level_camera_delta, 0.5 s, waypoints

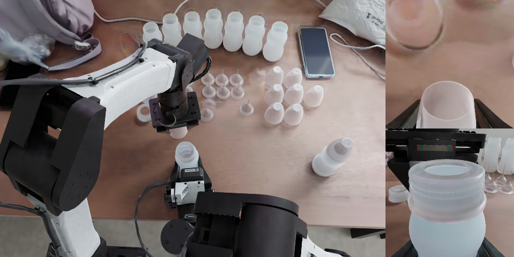R -37 655 219, -7 8 99, 100 -2 8, 45. L -62 668 314, -1 100 -2, 98 1 19, 44. Camera 704, -4 91 42, 100 4 0

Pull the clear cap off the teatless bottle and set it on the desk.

R500500500500500500493 L504516494499503501492
